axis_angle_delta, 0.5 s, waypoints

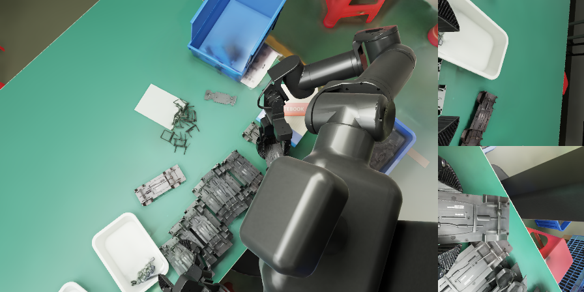R 60 -233 105, -33 53 -78, 84 55 1, 68. L 266 219 221, 80 -14 -58, -17 -99 2, 105. Camera 172 34 1224, 8 -19 -98, -93 -37 0

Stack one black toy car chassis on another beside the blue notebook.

right position: 1.7 -3.0 -0.8; rotation: -0.03 -0.01 1.00 21.5; gripper: 4.5
